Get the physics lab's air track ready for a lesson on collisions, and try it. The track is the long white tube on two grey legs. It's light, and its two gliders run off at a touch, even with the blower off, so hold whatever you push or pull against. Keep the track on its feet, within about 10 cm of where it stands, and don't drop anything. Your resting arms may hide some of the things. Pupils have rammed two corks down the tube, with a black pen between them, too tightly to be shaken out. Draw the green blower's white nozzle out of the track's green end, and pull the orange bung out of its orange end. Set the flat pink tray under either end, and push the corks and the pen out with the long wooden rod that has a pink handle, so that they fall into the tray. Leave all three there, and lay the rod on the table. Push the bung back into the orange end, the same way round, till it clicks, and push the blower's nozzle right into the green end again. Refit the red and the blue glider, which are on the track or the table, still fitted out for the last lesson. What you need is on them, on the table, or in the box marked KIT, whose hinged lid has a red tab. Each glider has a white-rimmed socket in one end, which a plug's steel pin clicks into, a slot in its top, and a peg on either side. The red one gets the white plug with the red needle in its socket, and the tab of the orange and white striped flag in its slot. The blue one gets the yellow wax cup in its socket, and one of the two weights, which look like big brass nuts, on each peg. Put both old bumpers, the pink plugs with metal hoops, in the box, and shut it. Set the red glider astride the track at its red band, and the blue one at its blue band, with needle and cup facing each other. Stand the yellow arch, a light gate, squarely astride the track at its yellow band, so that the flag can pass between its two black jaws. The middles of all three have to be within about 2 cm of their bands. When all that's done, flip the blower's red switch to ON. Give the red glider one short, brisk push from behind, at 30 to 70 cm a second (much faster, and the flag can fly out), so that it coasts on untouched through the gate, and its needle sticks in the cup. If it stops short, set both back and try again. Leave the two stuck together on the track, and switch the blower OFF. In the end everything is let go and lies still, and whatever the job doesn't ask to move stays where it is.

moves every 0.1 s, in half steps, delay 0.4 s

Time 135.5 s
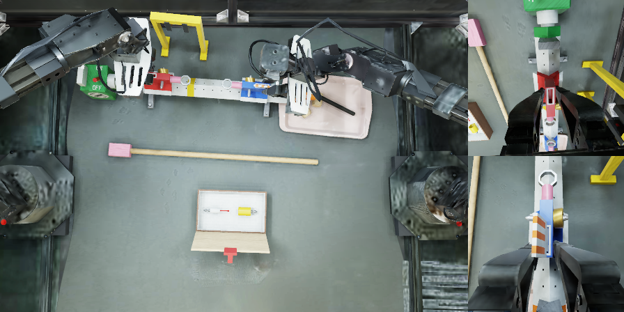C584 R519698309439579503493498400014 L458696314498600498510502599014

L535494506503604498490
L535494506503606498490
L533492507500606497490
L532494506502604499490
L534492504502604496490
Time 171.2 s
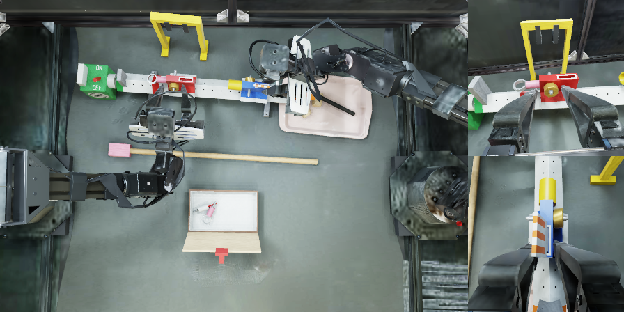C584 R519698309439579503493498400014 L470699311506524597600500494036

L502500499500502500464
L500500500500502500464
L502498499500500500478
L498498501500500500480
L497500500500500500480
L500500500500500500480
L502496496
L502494493
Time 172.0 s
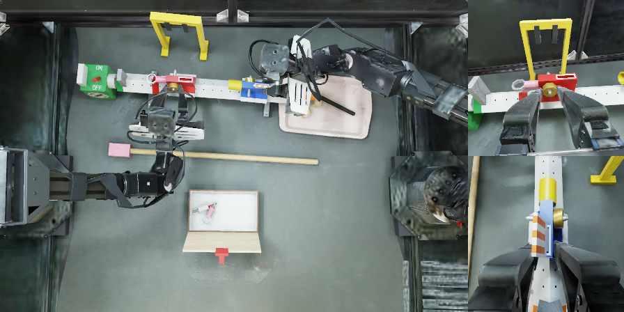C584 R519698309439579503493498400014 L471699311506524597600500494021

L500494487
L501494482
L503494478
L502496476
L498496471
L498496464
L500496474
L499498486
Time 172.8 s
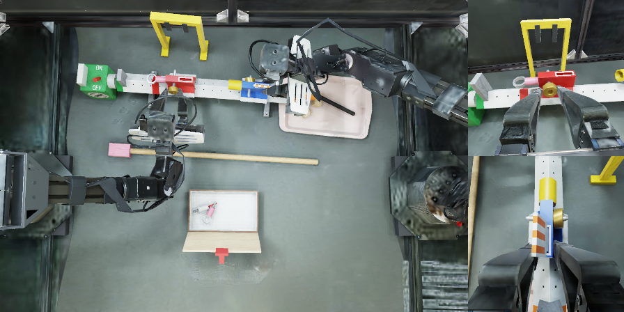C584 R519698309439579503493498400014 L470699308506524597600500494021

L498498497
hold
hold
L496500501
L499500498
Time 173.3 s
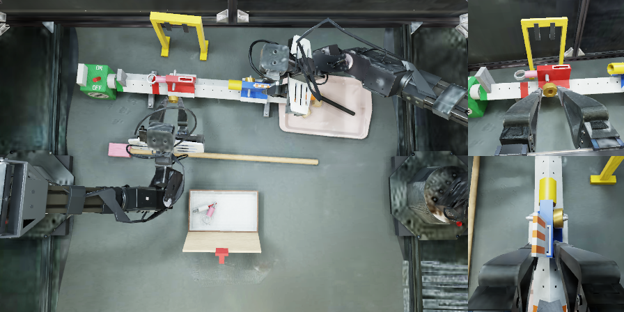C584 R519698309439579503493498400014 L471699303506524597600500494021

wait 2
L553498487499502488490
L607498478493502475490
L644502467492504466490
L656502463489504463490
L652504464489506463490
L645502469488506461490
L602504505490504475490
L565504538495502486490
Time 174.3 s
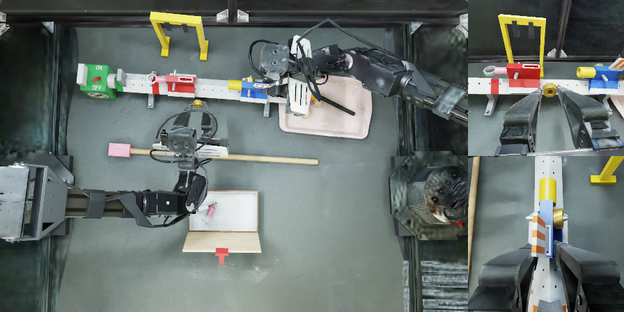C584 R519698309439579503493498400014 L487698300510526596599486493021

L530502540498500494490
L513500533
L508496514
L509498505
L509498505
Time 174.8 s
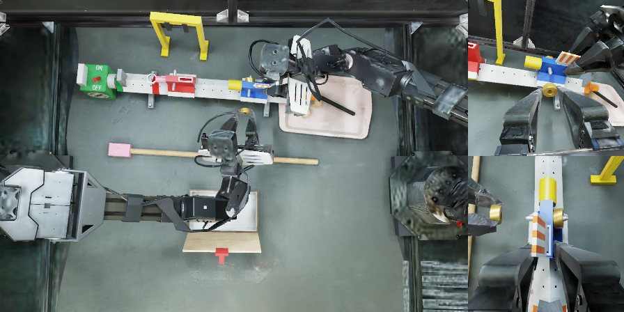C584 R519698309439579503493498400014 L510699298518529594594467492021

L509498505
L505498506
L504498505
L501498504
hold
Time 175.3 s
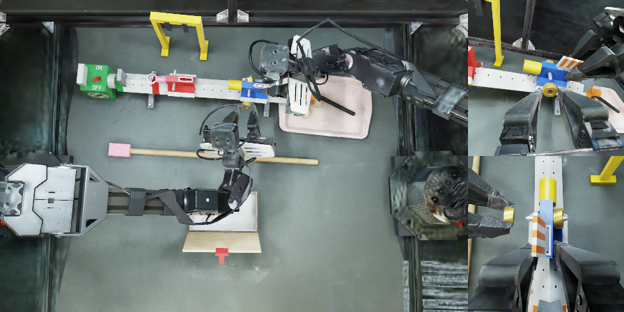C584 R519698309439579503493498400014 L511699300518529594594467492021

hold
hold
hold
L499500508501496502490
L501498517501494502490
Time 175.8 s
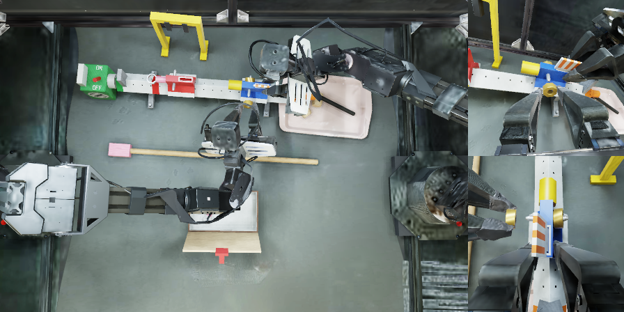C584 R519698309439579503493498400014 L511699301518529594594466492021

L500502513
L498502507
hold
hold
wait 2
L498502501502498499490
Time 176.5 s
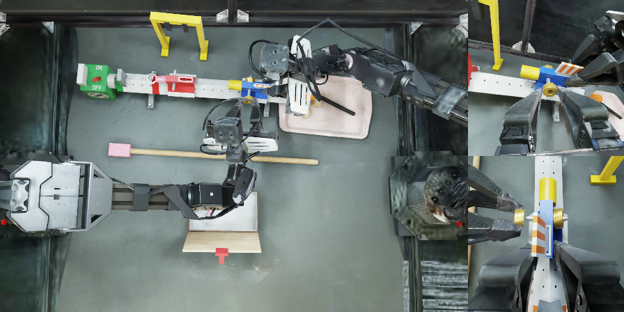C584 R519698309439579503493498400014 L512698303516528595594467494021

L500502503
L500498507504500499490
L503498510
L502500516
L502500519
L502502519
L502502519
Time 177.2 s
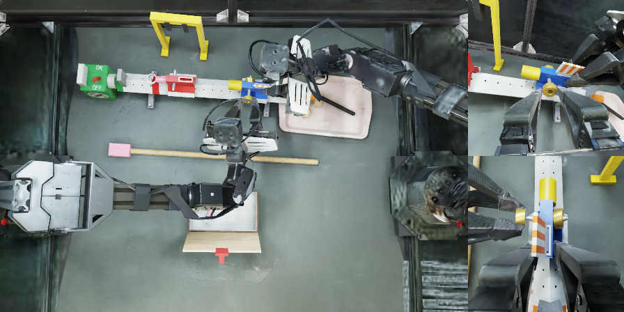C584 R519698309439579503493498400014 L511699304515527595594468494021

L503500513
L503500508
L500500507
hold
hold
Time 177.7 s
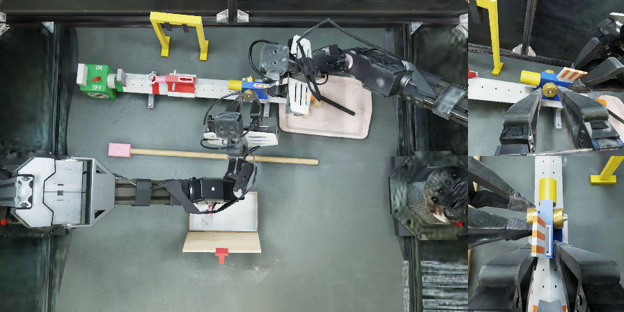C584 R519698309439579503493498400014 L512699307515526595594468494021

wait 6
L500500500
L500502500500500500514
L499500498502500499514
L500500500500498500511
hold
hold
hold
hold
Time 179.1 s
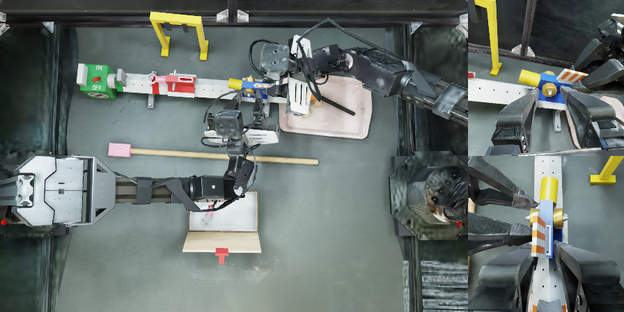C584 R519698309439579503493498400014 L512699308516526595594466494032

L498488494
L497476490
L500464480
L500454470
R500498500500500500519 L485450461500510513500
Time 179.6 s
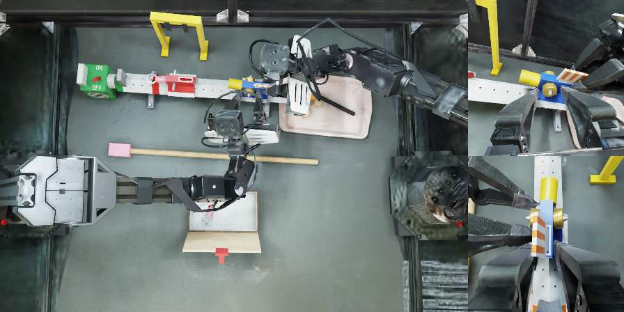C584 R519698309439579503493498400014 L512699308515526595594467495033

R500498503500500500519 L471454449498518530500
R498498501500500500514 L440470471494534560500
L414486496492544585500
L394492513492552592500
L383498522495556592500
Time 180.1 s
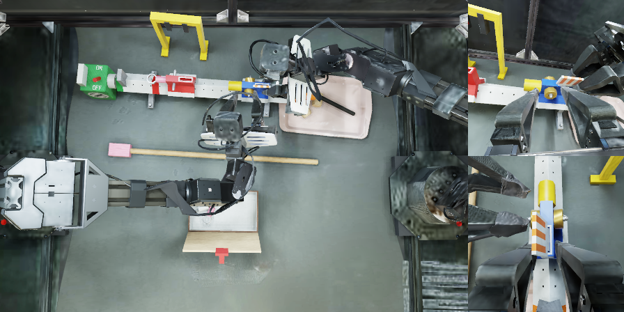C584 R519699309439579503493498400024 L509694305514527595596474494033

R506468501 L379500517499560587500
R514438502 L376504507500566586500
R470434510 L373506499503570583500
R427450520504498502500 L370508494507574581500
R391474519 L385516492508570570500
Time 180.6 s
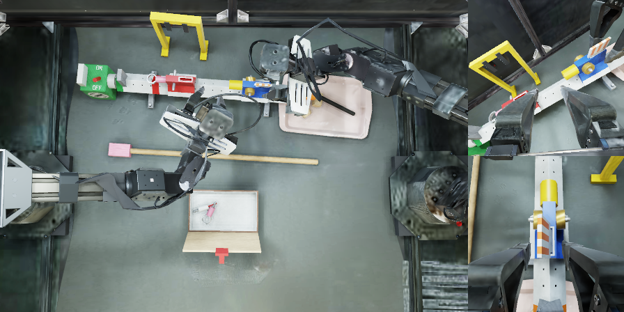C584 R520699308440580503493498400031 L489691305525544587582538457033

R372486508 L401520493508564557500
R364488504 L449538512503538533500
R362488505 L490554533497514512500
R376496502 L505546524496504505500
R390504499 L502532506
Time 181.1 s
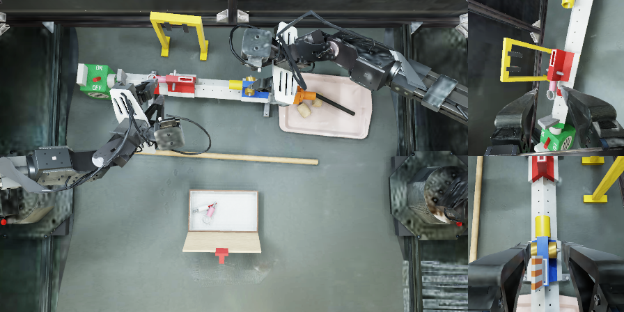C584 R509691311441580503492497400031 L463690306537557573511575435033

R432500500 L504520495
R466490496 L501518494
R487486500 L501516494
R492484499 L498516494
R492484499 L499512496
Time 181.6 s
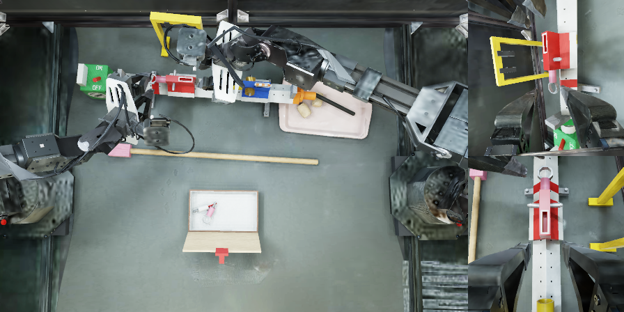C584 R483693312442581502493497400031 L459694311540560570496577437033

R493482500 L499508496
R494486499 L498506497
R496488498 L500502497
R496494498
R496492498
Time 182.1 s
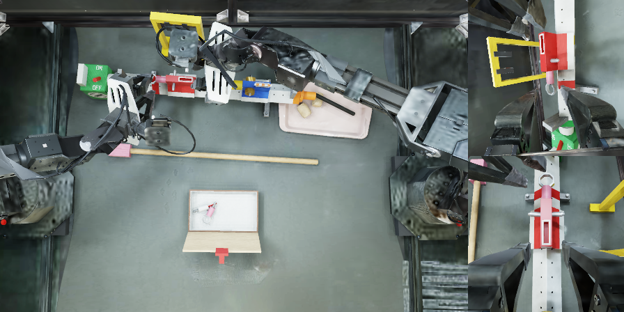C584 R481693312441581502493498400031 L460696310540561569496576435033

R499494498
R499494498
R500494500
hold
R500494500
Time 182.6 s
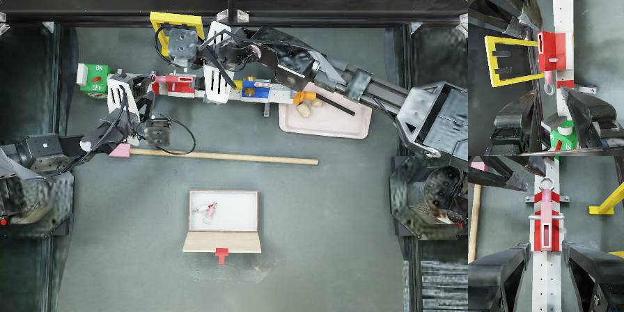C584 R480692312441580502494498400031 L459696310540561569496576435033

hold
R501494502
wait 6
R496518501500502500500
R491536502
R487550500
R486566495
R492558493
R500544493
R502534493
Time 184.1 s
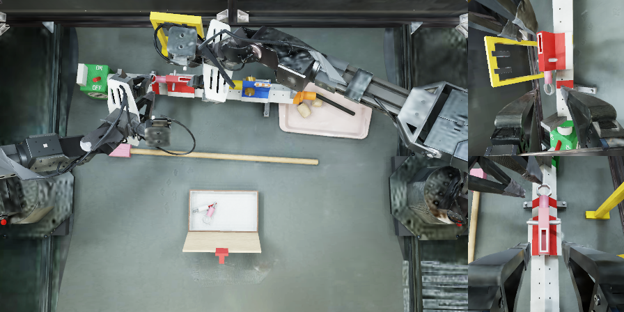C584 R479691313438579504492499400031 L460696310540561569496576435033

R502530493
R504532495
R504532495
R504526495
R502516496
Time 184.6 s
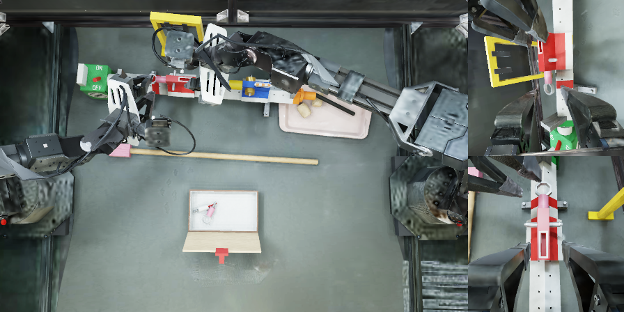C584 R477695313438579504492499400031 L460696310540561569496576435033

R502510496499500498468
R500504497500500500468
R500500500500500500483
R502504499500500500487
R501500502500500500487
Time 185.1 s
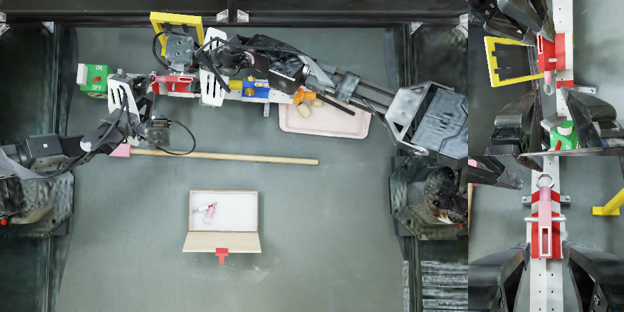C584 R478699313440580503492499400024 L460696310540561569496576435033

R500500500500500500487
hold
hold
hold
hold
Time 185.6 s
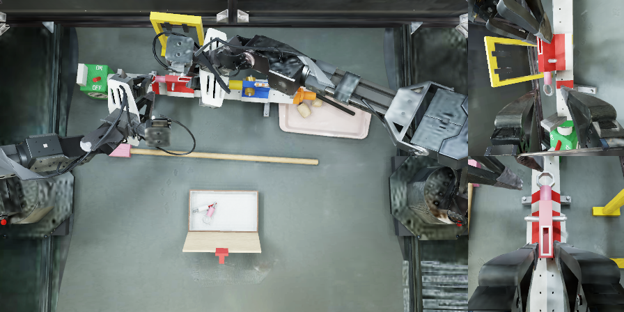C584 R478699312440580504492499400014 L460696310540561569496576435033

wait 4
L510508510
L519516521
L522520529
L518516534
L511508527
L505500516
L504496512
L502496509
L503494510
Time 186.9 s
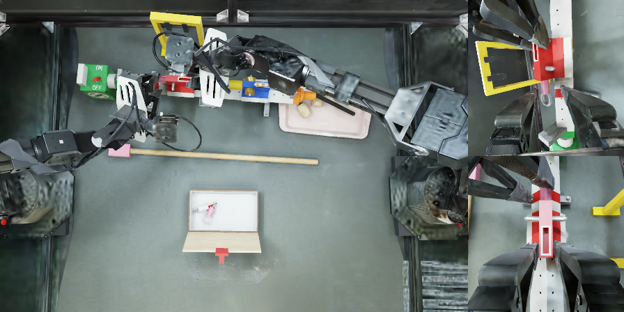C584 R478699312440580504492499400014 L463701313540562568494576435033

L503494510
L500496507
L500498503
hold
hold
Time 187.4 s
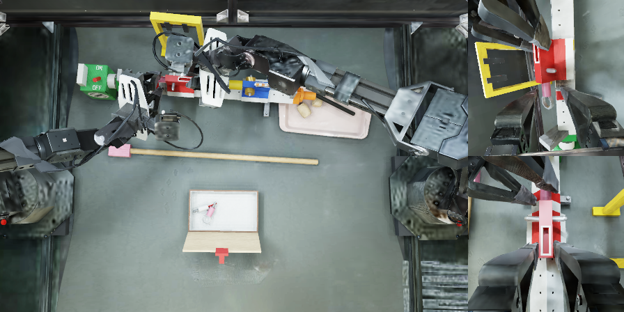C584 R478699312440580504492499400014 L463701314540561568494576435033

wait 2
L500500500501500502467
L500500500501500502467
L500500500501500502480
L499502498500500503488
L502500499501500502488
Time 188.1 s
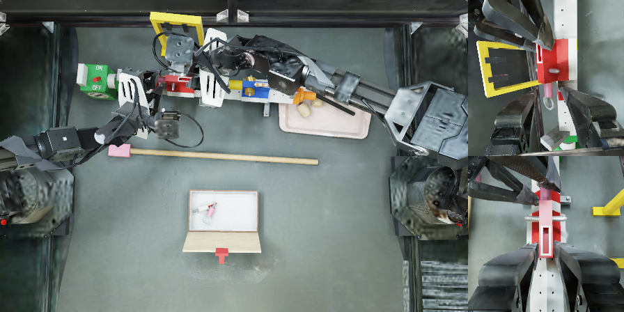C584 R478699312440580504492499400014 L463701315540561568496576435026

L500502500500500500488
L496498501
L491500502
L487498503
L481498502
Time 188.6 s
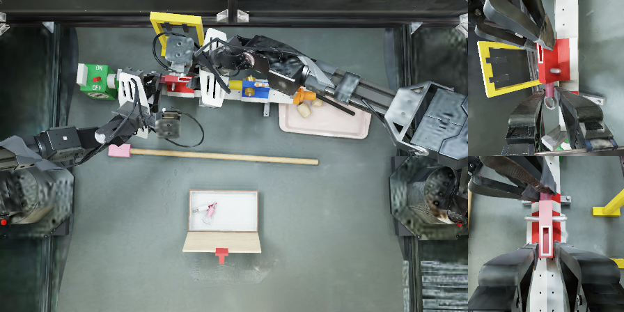C584 R478699312440580504493499400014 L463700315539561569495576435012

L475498504
L472498504
L467498503
L460500503
L470500503
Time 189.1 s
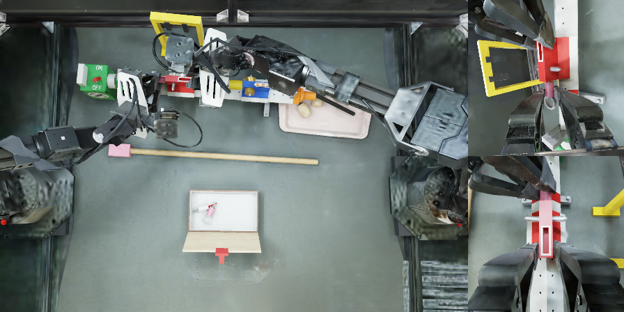C584 R478699312440580504493499400014 L462700315540561568495576435012

L483500501
L490502497
L493502498
L493504498
L493504498
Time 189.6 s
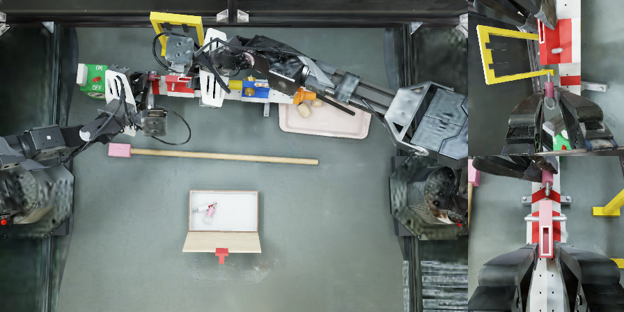C584 R478699312440580504493499400014 L457700316539561569495576435012

L494502499
L496500501
hold
hold
hold
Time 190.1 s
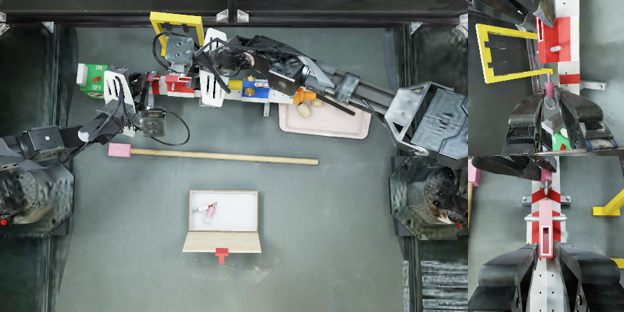C584 R478699312440580504493499400014 L456700315539561569495576435012

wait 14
L497468487
L491434472
L533436452490484500490
L577454436477470500490
L603486414465468507490
L611504402459472512490
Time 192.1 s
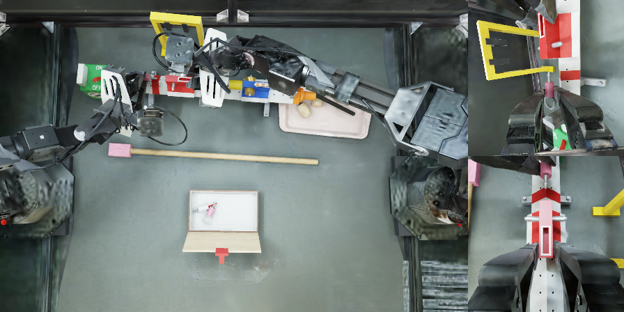C584 R478699312440580504493499400014 L454697315538562569494576435013

L607516393452478517490
L603518385449486516490
L599518379448494515490
L595518374448500515490
L590516371447508516490
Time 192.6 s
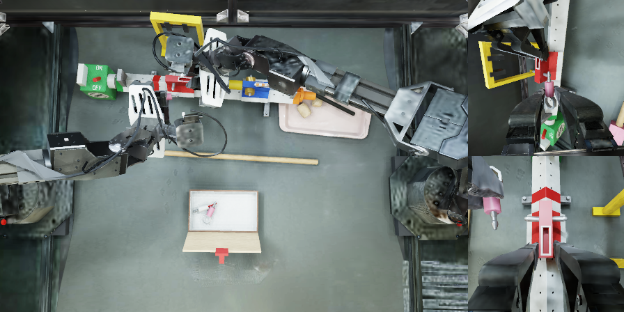C584 R478699312440580504493499400014 L470692300520577561506561421013

L587516367445512514490
L582518364444516513490
L576522363446520511490
L570522368445526510490
L562524371443528508490
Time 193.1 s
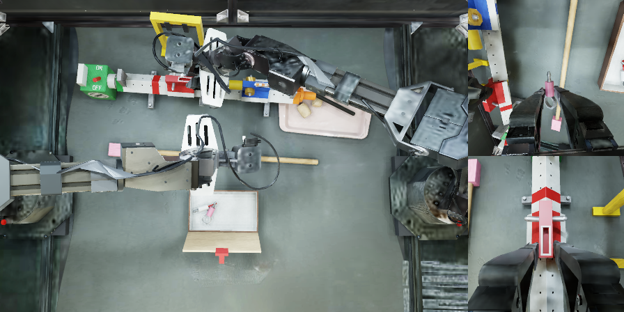C584 R478699312440580504493499400014 L489698275505596527503526404013

L546528399458522505490
L534530423472516499490
L525538450485510497490
L518544468494508495490
L515544481497506492490
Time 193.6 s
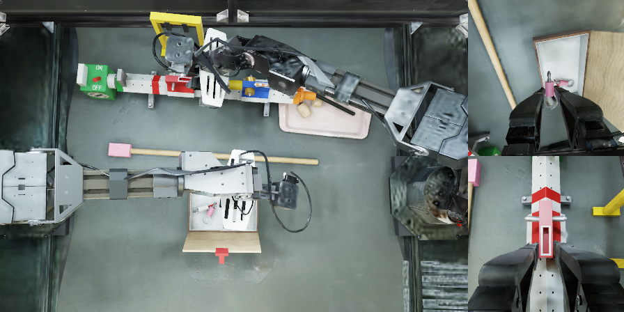C584 R478699312440580504493499400014 L503706249494599486489486402012

L511544484498506494490
L505526486498506497490
L503508488
L503496488499504496490
L504490489499504496490
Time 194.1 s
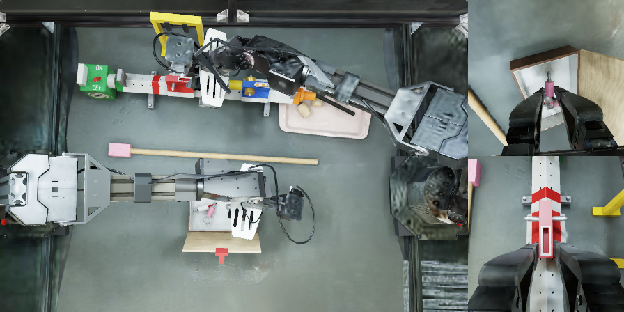C584 R478699312440580504493499400014 L506718242492597478486477404012

L504490489499504496490
L504488489499504496490
L504490492499504496514
L503490498500502497510
L503490500499500498507
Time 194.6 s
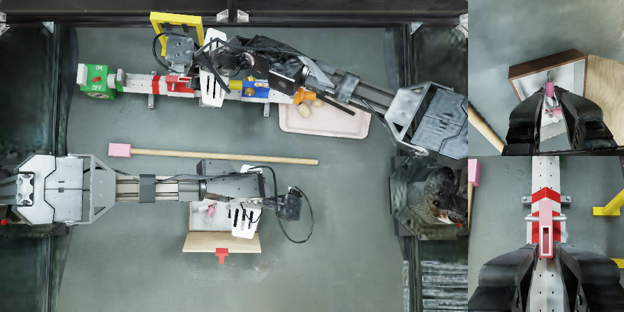C584 R478699312440580504493499400014 L506721242492597478486477404012

L503490500
L501494502
L503494500
hold
hold
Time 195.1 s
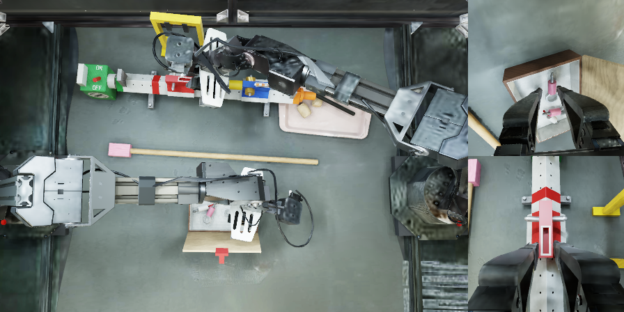C584 R478699312440580504493499400014 L506721241493597478483477404022

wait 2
L502474503
L502450506
L501440504504486502508
L496448505505470506508
L486472501511442514505
L478490497516420521500
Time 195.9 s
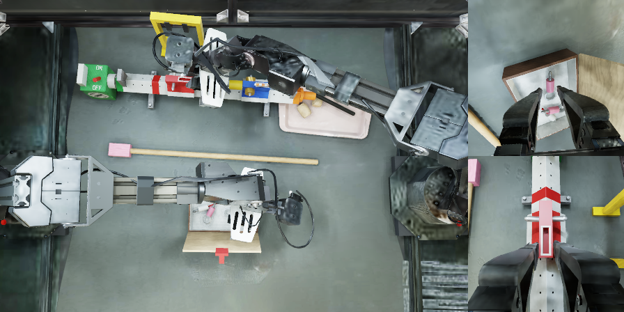C584 R478699312440580504493499400014 L506718240492597477483476404022

L470504493518408524500
L464508490518408524500
L464510490520408523500
L464510490520408520500
L463514491522406519500
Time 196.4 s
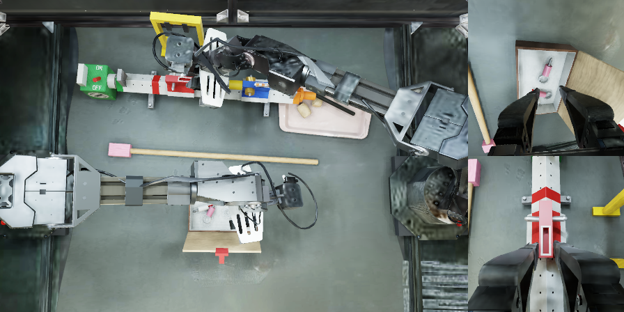C584 R478699312440580504493499400014 L504710241492598480525483405029

L464512492522406519500
L462514494523408517500
L461514495525408516500
L460516493525408516500
L458516492525408513500
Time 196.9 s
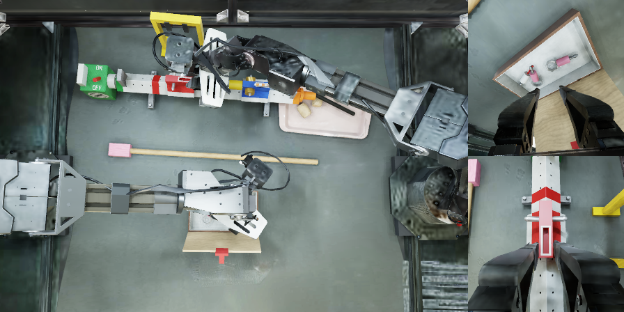C584 R478699312440580504493499400014 L496711238488598486586503449029

L472514496517442509500
L484512499509478505500
L490512503504496505500
L491512502
L493512500
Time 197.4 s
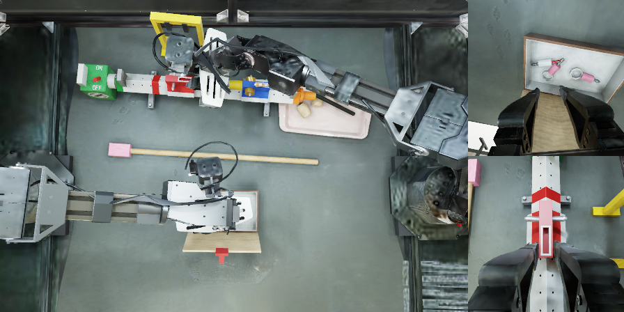C584 R478699312440580504493499400014 L489712237485599493596516521029

L493512500
L494510502
L494510499
L496508501
L497506500
L497506500
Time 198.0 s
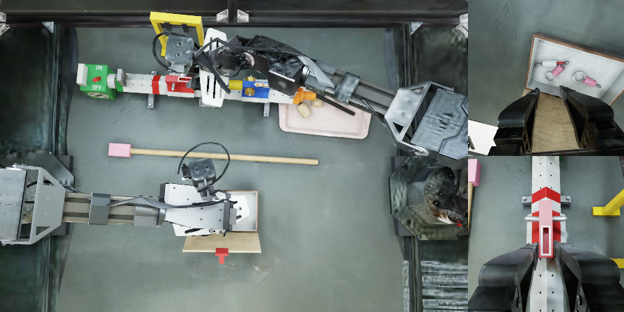C584 R478699312440580504493499400014 L488712237485599494595516527029

L498504501
hold
hold
hold
hold
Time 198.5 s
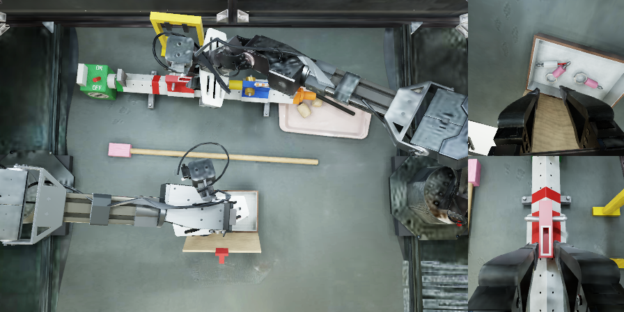C584 R478699312440580504493499400014 L488713237484599494595517527029

L500514497496504485500
L501528494491510469500
L505526496492508470500
L506520498497504482500
L506520501500502493500
L506522501
L503516500
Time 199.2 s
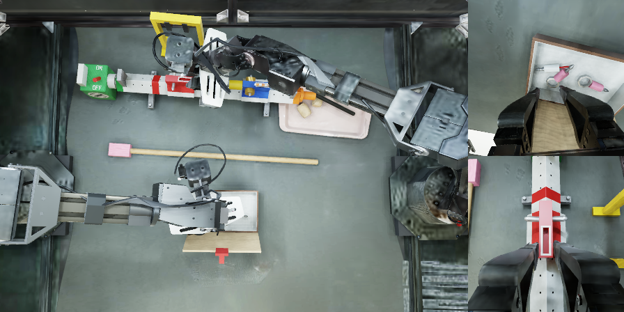C584 R478699312440580504493499400014 L487717236489599493596512524029

L501510502
hold
hold
hold
hold
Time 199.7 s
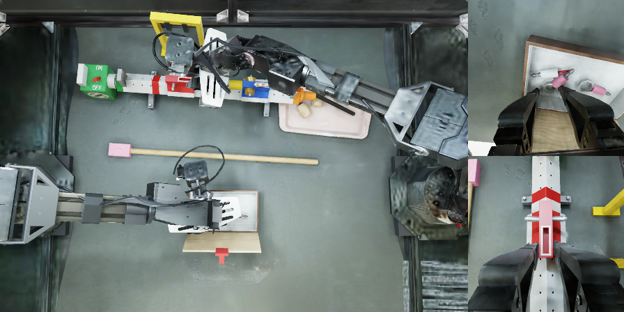C584 R478699312440580504493499400014 L488722236496600492597505523029

hold
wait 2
L501500502500500500496
L503502500
L503500500498500501486
L504498502500500500488
